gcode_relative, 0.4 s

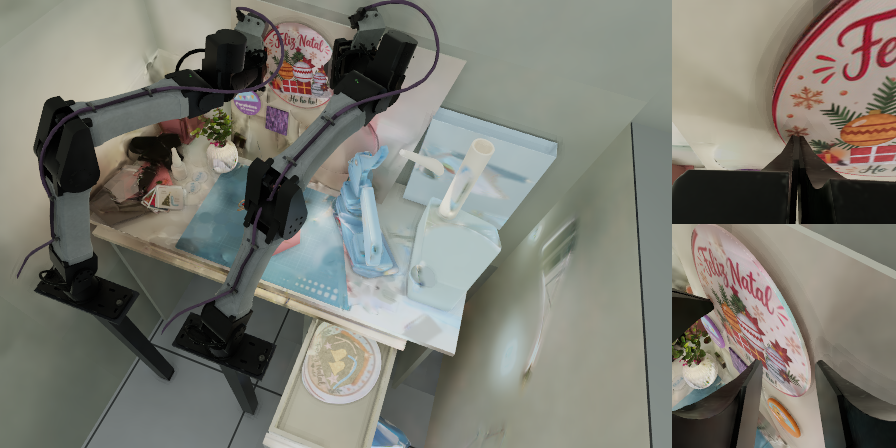R 549 -202 366, 67 73 -16, 72 -69 -10, 39. L 550 -27 299, 98 -2 -22, -3 -100 -1, 0. Camera -215 -409 958, 54 10 -84, 33 -94 9

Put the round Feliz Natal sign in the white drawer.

T1 G91 G1 X0.0 Y0.6 Z0.2 A-0.1 B-0.2 C0.0 S39.1
T2 G91 G1 X8.2 Y1.0 Z-0.9
